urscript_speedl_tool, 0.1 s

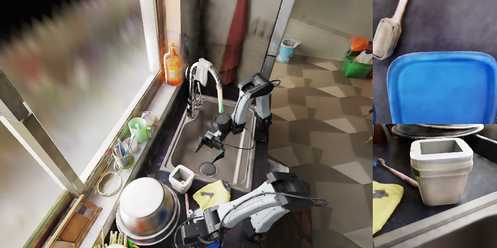R 93 898 614, -61 20 -76, -78 1 63, 98. L 74 949 255, -7 99 11, 85 0 52, 98. Camera 982, 0 74 68, 100 0 0

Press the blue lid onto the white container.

speedl(in_tool([0.000, 0.000, 0.000, 0.00, 0.00, 0.00]), a=5) # right
rq_move(0) # right
speedl(in_tool([-0.003, -0.004, -0.007, 0.00, 0.00, 0.00]), a=5) # left
rq_move(1) # left
